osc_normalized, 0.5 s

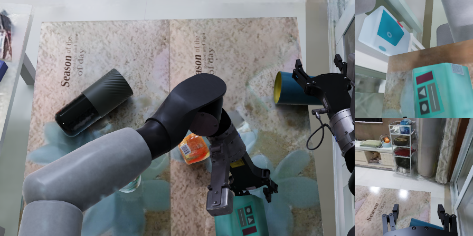R 567 -228 257, 94 14 -30, 15 -99 -2, 71. L 355 -128 68, -46 -46 -76, -7 87 -49, 32. Camera 121 43 1077, 38 0 -93, 0 -100 0

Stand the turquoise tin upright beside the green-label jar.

[0.000, 0.000, 0.000, 0.000, 0.000, 0.000, -1.00, -0.029, -0.010, -0.011, -0.014, 0.004, 0.000, 1.00]
